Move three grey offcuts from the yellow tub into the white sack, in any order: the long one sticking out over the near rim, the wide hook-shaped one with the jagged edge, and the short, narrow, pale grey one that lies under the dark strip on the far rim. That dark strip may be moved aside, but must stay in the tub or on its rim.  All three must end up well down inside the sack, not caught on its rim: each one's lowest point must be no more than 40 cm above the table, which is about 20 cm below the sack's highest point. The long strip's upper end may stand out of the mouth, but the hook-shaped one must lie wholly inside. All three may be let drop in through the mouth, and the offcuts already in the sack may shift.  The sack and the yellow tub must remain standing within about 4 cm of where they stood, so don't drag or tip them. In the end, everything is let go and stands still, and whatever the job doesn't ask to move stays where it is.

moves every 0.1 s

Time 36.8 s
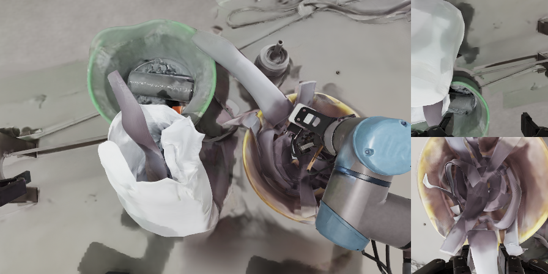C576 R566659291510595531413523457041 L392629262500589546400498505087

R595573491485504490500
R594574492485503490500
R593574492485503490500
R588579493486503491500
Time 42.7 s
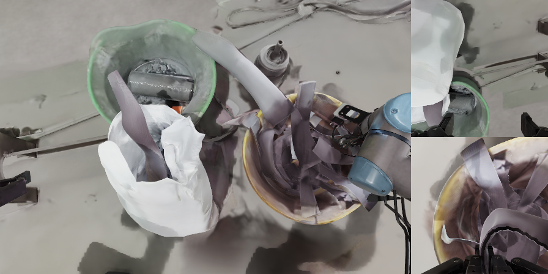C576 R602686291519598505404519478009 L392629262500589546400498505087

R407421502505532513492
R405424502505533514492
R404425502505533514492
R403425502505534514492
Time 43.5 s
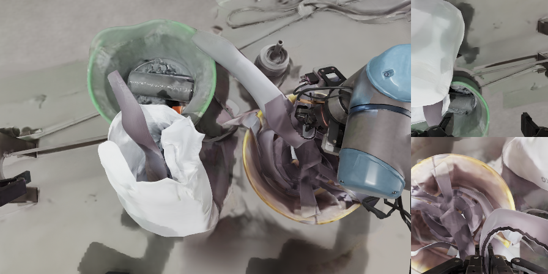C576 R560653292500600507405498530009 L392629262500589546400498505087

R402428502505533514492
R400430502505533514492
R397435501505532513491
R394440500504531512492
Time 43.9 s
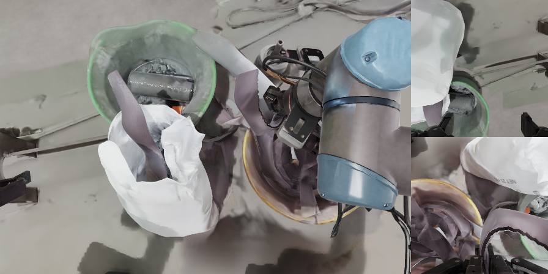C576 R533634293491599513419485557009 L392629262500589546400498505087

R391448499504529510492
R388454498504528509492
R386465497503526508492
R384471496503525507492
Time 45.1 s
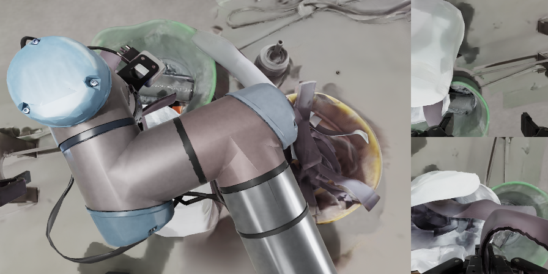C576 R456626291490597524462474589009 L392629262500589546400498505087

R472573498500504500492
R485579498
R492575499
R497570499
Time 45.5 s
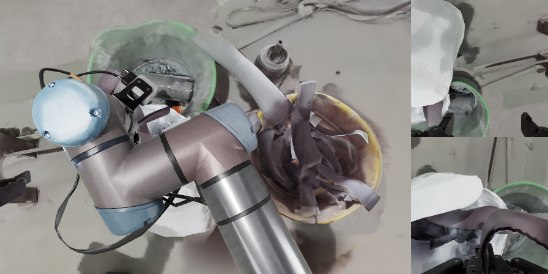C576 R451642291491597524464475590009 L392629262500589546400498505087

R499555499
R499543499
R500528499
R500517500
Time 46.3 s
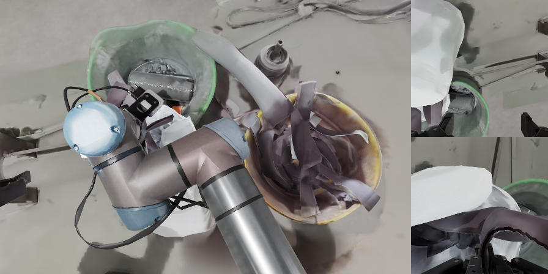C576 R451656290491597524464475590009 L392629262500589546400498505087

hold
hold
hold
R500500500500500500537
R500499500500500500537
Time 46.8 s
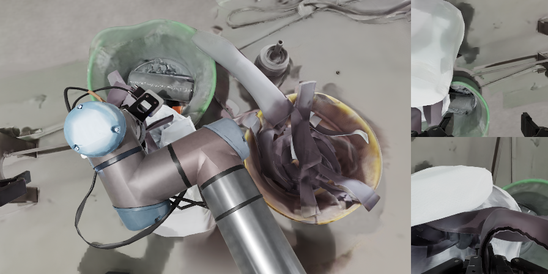C576 R451657290491597524464474590009 L392629262500589546400498505087

R500499500500500500537
R500499500500500500537
R500499500500500500525
R500500500500500500509
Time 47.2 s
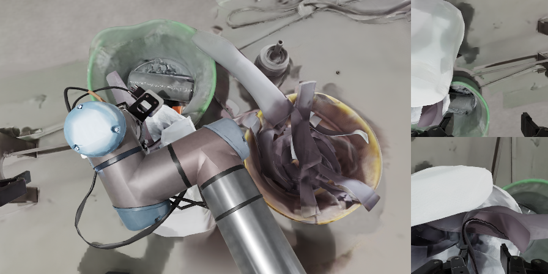C576 R451657290491597524464475590046 L392629262500589546400498505087

hold
hold
hold
hold
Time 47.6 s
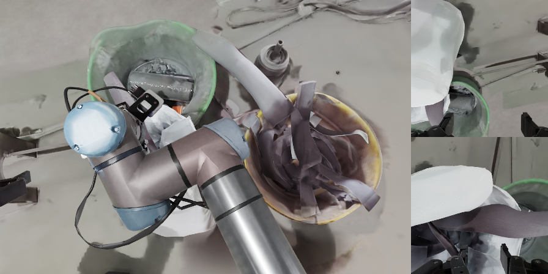C576 R451657290491597524464475590046 L392629262500589546400498505087

R500491500500500500540
R500482500500500500540
R501462500500500500540
R502444499500500500540
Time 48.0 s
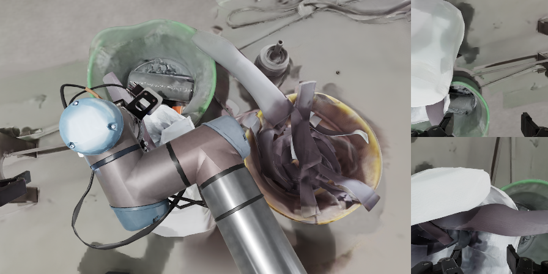C576 R451653290491597524464475590070 L392629262500589546400498505087

R508427499501499500525
R514415500501498499509
R532422500502494498500
R548432501502491497500
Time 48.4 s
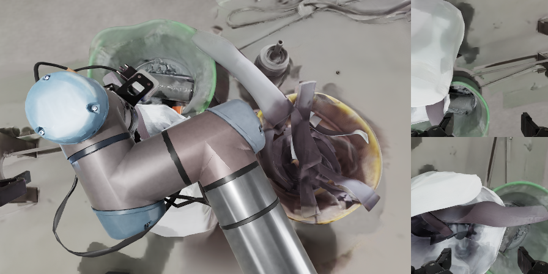C576 R453637291491597524463474589086 L392629262500589546400498505087

R572454502503486495500
R590472502504482493500
R603490503505479492500
R611503503505477491500
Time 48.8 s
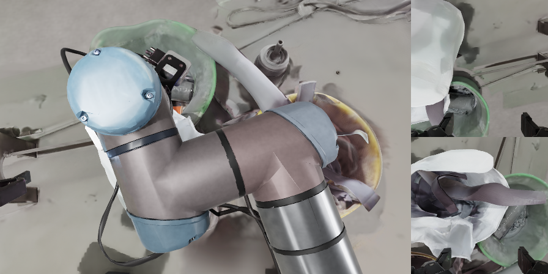C576 R474626292493596526449474582087 L392629262500589546400498505087

R614515504506476491500
R615523504506475491500
R614532504506475491500
R612539504506474490500
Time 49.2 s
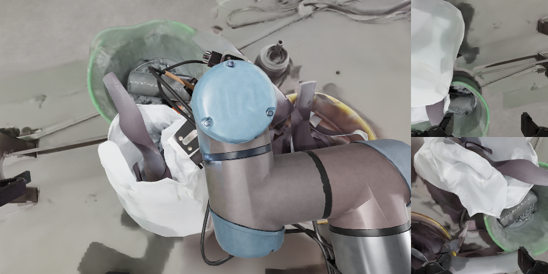C576 R502631293494595530432474569087 L392629262500589546400498505087

R609547504506475490500
R606553504506475490500
R602561504506475491500
R599566504506475491500
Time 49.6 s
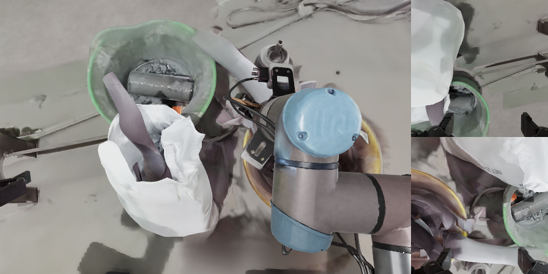C576 R524641295495594533419477554087 L392629262500589546400498505087

R594573504506476491500
R591577505506476491500
R588581505506477491500
R586583505506477491500
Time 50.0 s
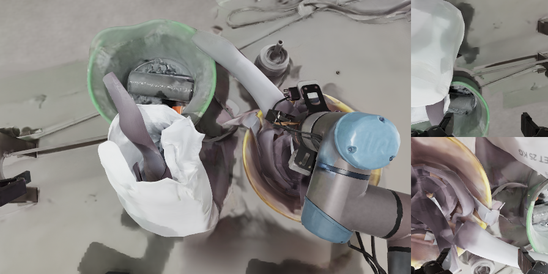C576 R550660296495593537407482532087 L392629262500589546400498505087

R584586505505477491500
R583587505505477491500
R576591508505479492500
R570595512505480493500
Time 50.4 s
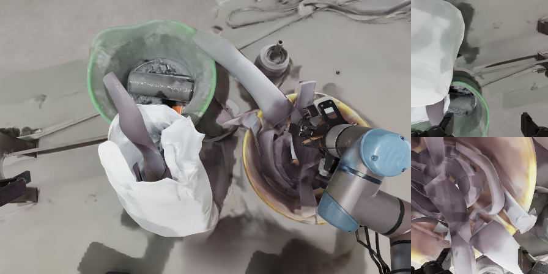C576 R570681299494591540402488514087 L392629262500589546400498505087

R555595518504484494500
R543593522503487495500
R528583523502491497500
R517574523501494498500
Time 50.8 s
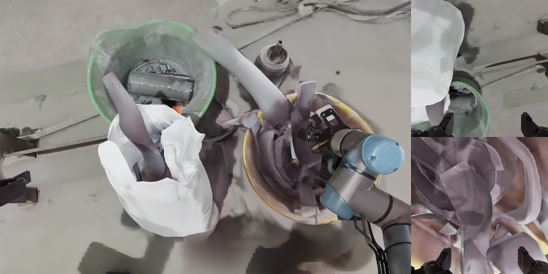C576 R581703304494590542400492502087 L392629262500589546400498505087

R508557519500497499500
R503544515
R501528510
R500517506
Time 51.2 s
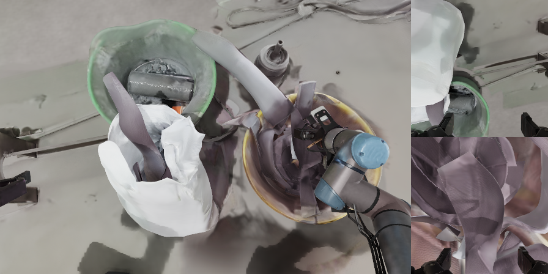C576 R583714308493590542400493500087 L392629262500589546400498505087

R500509503
R500505501
R499502501
R499501500
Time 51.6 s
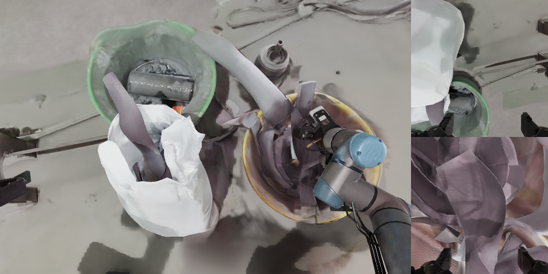C576 R583716308493590542400493500087 L392629262500589546400498505087

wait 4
R500509503
R499517507
R499532514500499499500
R498544520
R498546522
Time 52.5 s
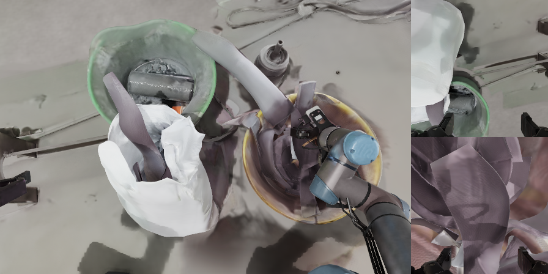C576 R582721310494591542400493500087 L392629262500589546400498505087

R498546521
R498538518
R498531514
R499520510
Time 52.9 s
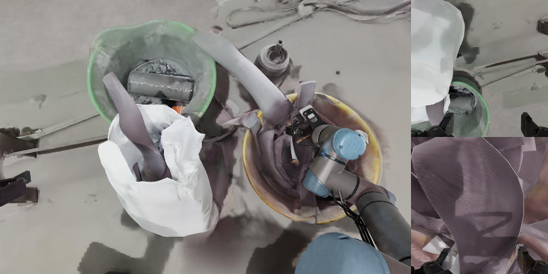C576 R582732315494591542400494499087 L392629262500589546400498505087

R499512506
R500506504
R500503502
hold
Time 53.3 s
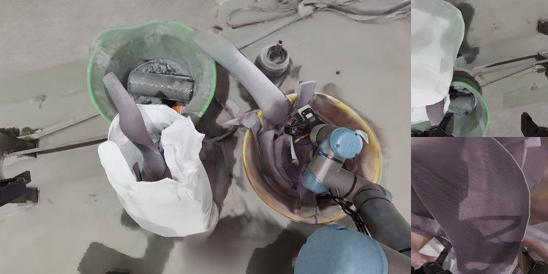C576 R581734316494591542400494499087 L392629262500589546400498505087

hold
hold
hold
R500500500500500500460
R500500500500500500460
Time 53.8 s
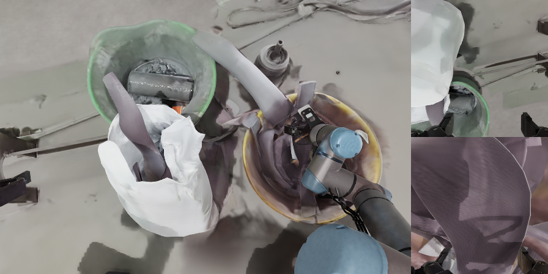C576 R581735317494591542400494499087 L392629262500589546400498505087

R500500500500500500460
hold
R500500500500500500460
R500500500500500500460
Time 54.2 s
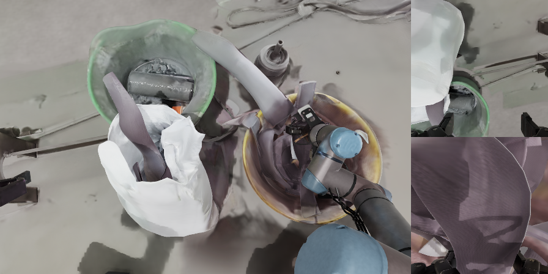C576 R581735317494591542400494499072 L392629262500589546400498505087

R505499501500504500460
R511498501500507500490
R518493502500510499490
R524488503501511499490
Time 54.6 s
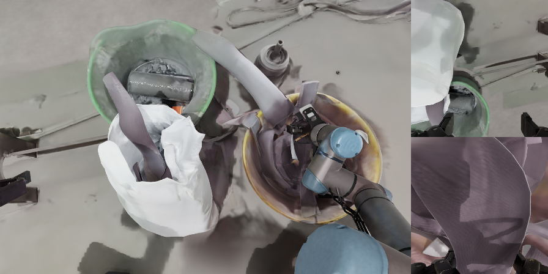C576 R583734317496591542400494504072 L392629262500589546400498505087

R532475503501508497490
R539461504502503495490
R550456504502498490490
R560456503502494485490
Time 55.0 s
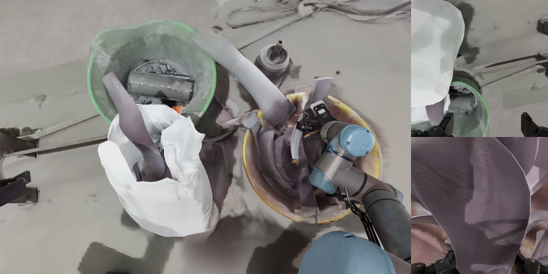C576 R592727318501590543400498507072 L392629262500589546400498505087

R563474499502492480490
R564491494502490477490
R555512489502490477490
R545529485502491479490
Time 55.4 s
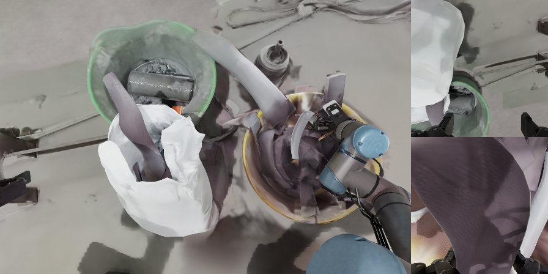C576 R607724317514588546401515500072 L392629262500589546400498505087

R530537482501492484490
R518538482500493488490
R509536482500493492490
R503534483499494494490
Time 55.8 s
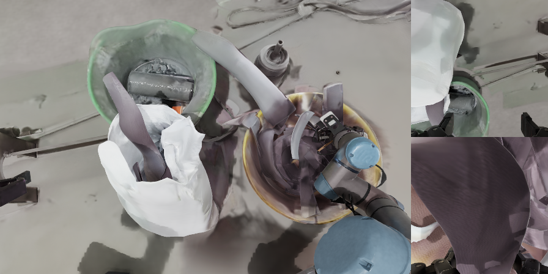C576 R612732313520586547404526494072 L392629262500589546400498505087

R501529485499495496490
R499525487499495497490
R499518490499497498490
R500511494
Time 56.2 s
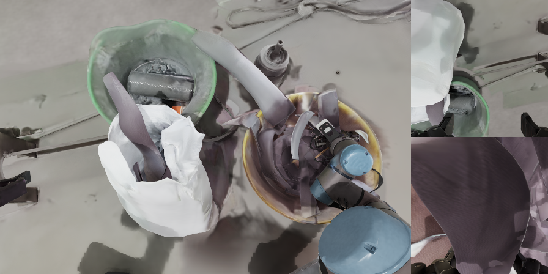C576 R612738310521585547405529490072 L392629262500589546400498505087

R500506496
R500503498
R500502498
hold
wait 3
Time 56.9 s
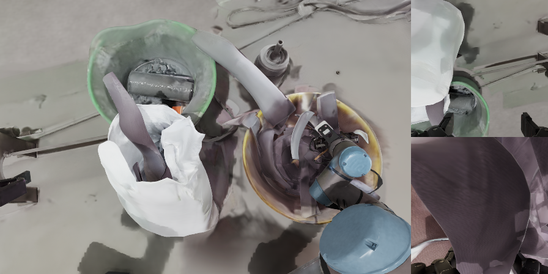C576 R612740309521586547405529489072 L392629262500589546400498505087

R500500500500500500515
R500499501501500500515
R500499501501500500515
R500499501500500500515
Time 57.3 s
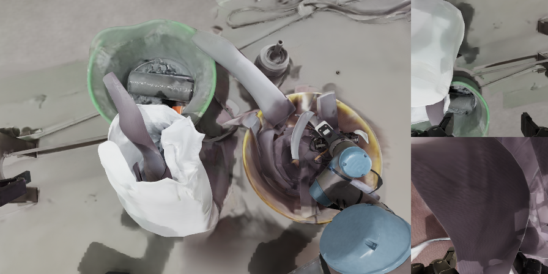C576 R612740309521585548405530489081 L392629262500589546400498505087

R500500500500500500513
hold
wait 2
R498493496
R496486492
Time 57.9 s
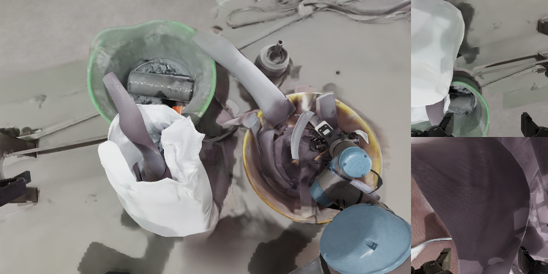C576 R612739309521585547405529489087 L392629262500589546400498505087

R489471484500501501500
R483458477500502502500
R467456474499507507500
R452457474498512512500
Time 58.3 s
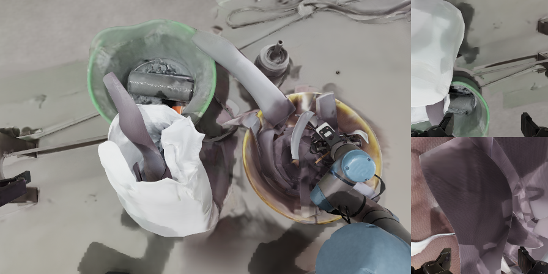C576 R608731304520586546404527491087 L392629262500589546400498505087

R436470479497518517500
R426483485496522521500
R427493490495522521500
R432499493495521520500
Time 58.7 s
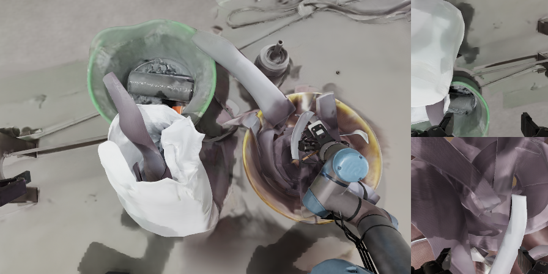C576 R594726301514590542401514504087 L392629262500589546400498505087

R446501496496517516500
R459501497497513512500
R473500499498509507500
R484499500499505504500
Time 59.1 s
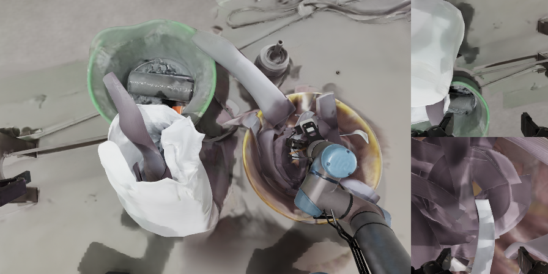C576 R581727299508593537402501518087 L392629262500589546400498505087

R492499501500503502500
R496498501
R499498501
R499498501
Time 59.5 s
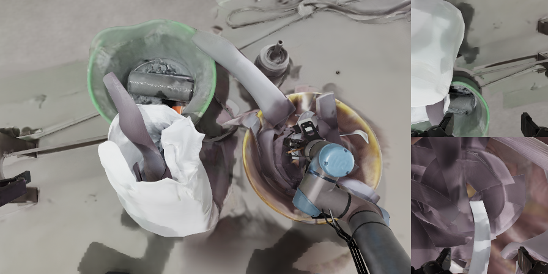C576 R580727299507593536402500520087 L392629262500589546400498505087

R500498501
hold
hold
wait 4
R501509503500500500463
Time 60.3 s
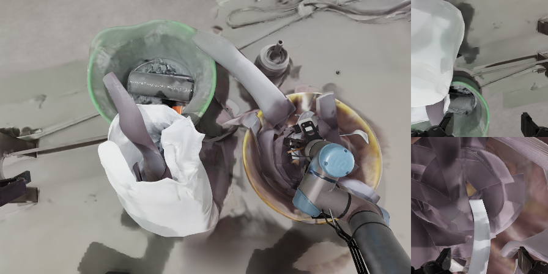C576 R580726300507593537402500520087 L392629262500589546400498505087

R501517506500500500463
R503533512500499500463
R504547517
R504550519500499500478
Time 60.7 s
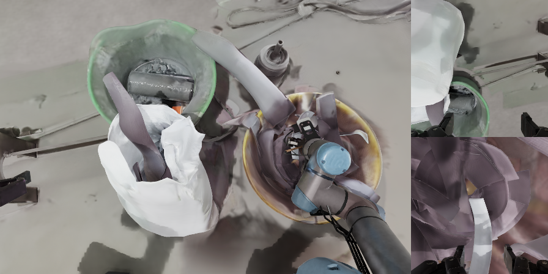C576 R581733302507593537402500520053 L392629262500589546400498505087

R503549518500499500494
R502541515
R502534512
R501523507
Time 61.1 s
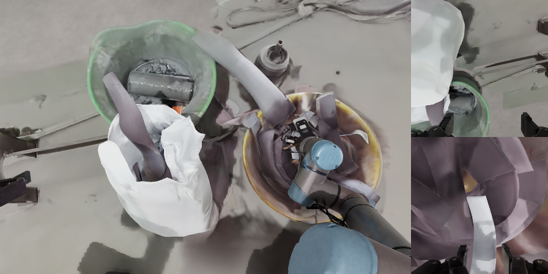C576 R581743306507592537402500519049 L392629262500589546400498505087

R500515504
R500509502
R499505501
R499503500
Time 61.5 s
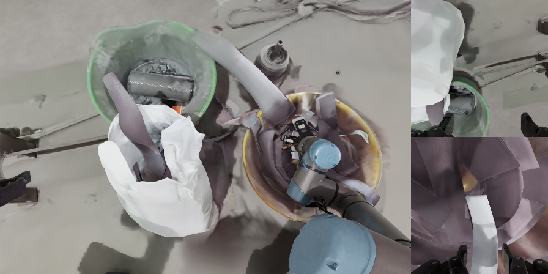C576 R581745307507592537402500519049 L392629262500589546400498505087

R499502499
hold
hold
hold
hold
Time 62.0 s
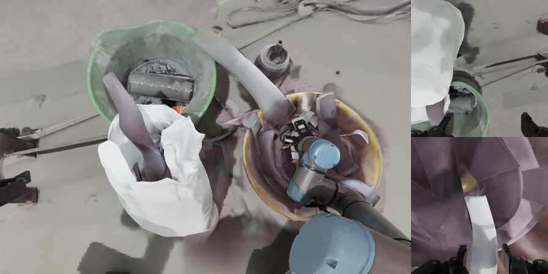C576 R581746307507593537402500519049 L392629262500589546400498505087

R500500499500500500460
R500500500500500500460
R500500500500500500460
hold
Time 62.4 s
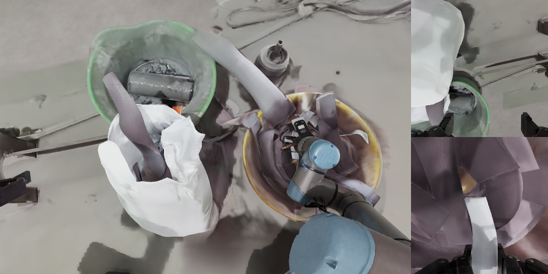C576 R581746307507593537402500519035 L392629262500589546400498505087

R501499501500500500465
R501499501500500500465
R495495497500496500465
R489490493500492500490
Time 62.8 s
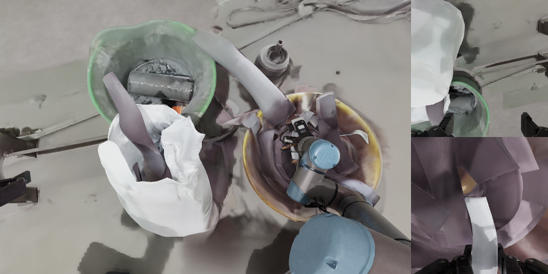C576 R581745307507593537402500519035 L392629262500589546400498505087

R481474487500486500490
R474460481500482500490
R477438479500485500490
R481419479500489500490
